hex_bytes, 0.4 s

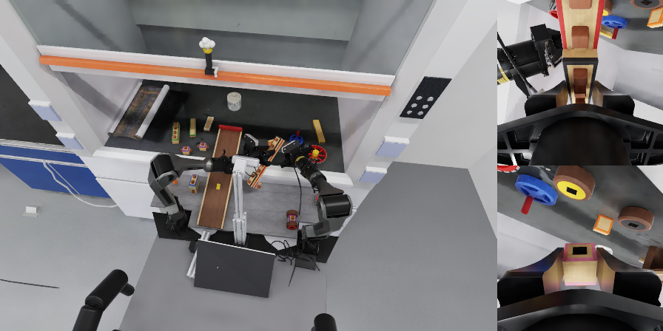R 203 1005 798, -21 50 84, -85 33 -40, 31. L 98 940 748, 81 24 53, -58 24 78, 31. Camera 1108, 1 82 58, 100 -1 0

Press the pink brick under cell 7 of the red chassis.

8847A17467DA728614D2497E67D7CE8DB773770D1C
